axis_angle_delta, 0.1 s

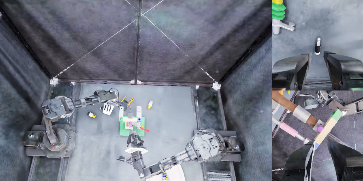R 22 12 223, 95 26 -16, -3 59 80, 21. L 222 194 62, 4 27 -96, -99 17 0, 22. Camera -214 17 1256, 43 -1 -90, 2 -100 3

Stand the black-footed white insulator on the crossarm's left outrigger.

right position: 0.0 0.0 0.0; gripper: 2.1
left position: 0.2 2.2 0.9; rotation: -0.53 0.81 -0.26 4.3; gripper: 3.9
